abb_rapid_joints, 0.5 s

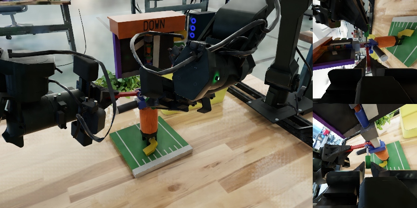R joints 20 112 90 -50 49 110, -21 -10 179, 64 44 -63, 6 -85 -53, 12. L joints -5 82 28 41 -25 89, 37 60 190, 34 -92 -21, 0 22 -97, 7. Camera -391 168 452, 75 -37 -55, -45 -89 0
T_ROB_R: MoveAbsJ [19.6,112.0,90.5,-49.9,49.2,109.7], vmax, fine, tool0;
T_ROB_R: g_MoveTo 12.3;
T_ROB_L: MoveAbsJ [-5.1,82.2,27.6,41.4,-25.4,89.1], vmax, fine, tool0;
T_ROB_L: g_MoveTo 6.9;

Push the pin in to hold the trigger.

T_ROB_R: MoveAbsJ [19.3,111.9,90.4,-49.6,48.5,109.3], vmax, fine, tool0;
T_ROB_R: g_MoveTo 0.0;
T_ROB_L: MoveAbsJ [-4.7,83.2,28.3,42.0,-24.9,89.3], vmax, fine, tool0;
T_ROB_L: g_MoveTo 0.0;
